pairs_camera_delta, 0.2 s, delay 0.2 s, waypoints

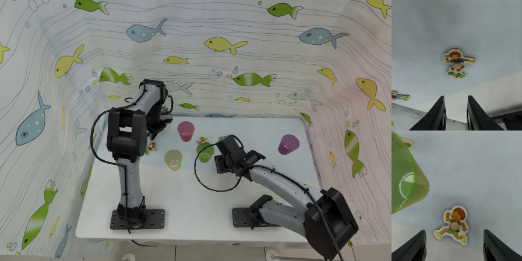R 121 126 871, -12 8 99, 97 -20 14, 59. L -196 24 914, -24 71 66, 78 55 -31, 25. Camera 891, 2 -50 -87

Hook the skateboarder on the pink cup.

R: position x=+1 y=+1 z=+0 rotation rx=-0.3 ry=+0.2 rz=-0.2 grip=-10 | L: position x=-5 y=+12 z=+4 rotation rx=-1.6 ry=-1.7 rz=+1.0 grip=+1
